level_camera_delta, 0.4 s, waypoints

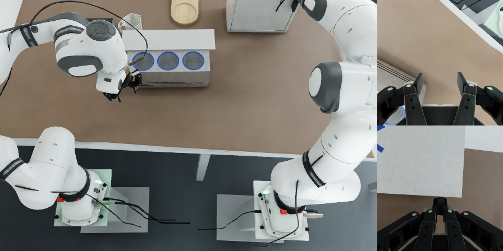R 444 871 894, -2 94 33, 100 0 5, 12. L -214 922 486, 0 100 0, -84 0 -54, 60. Camera 1094, 1 93 37, 100 -1 0

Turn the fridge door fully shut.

R502495500501504499514 L500500500500500500500
